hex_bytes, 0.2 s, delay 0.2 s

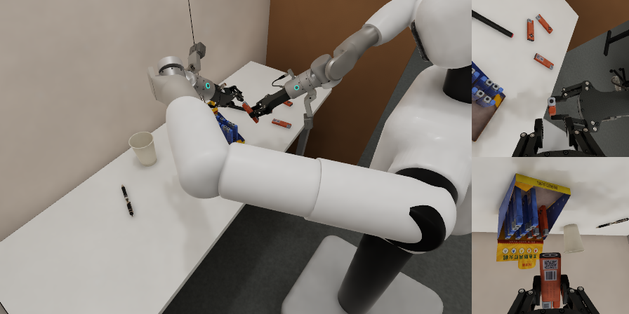R 53 557 713, -78 62 9, -18 -8 -98, 25. L -5 499 695, 56 64 53, 79 -61 -9, 29. Camera 750, -1 74 67, 100 1 0

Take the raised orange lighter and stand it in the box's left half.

800800800800800800FFF800800800800800800951
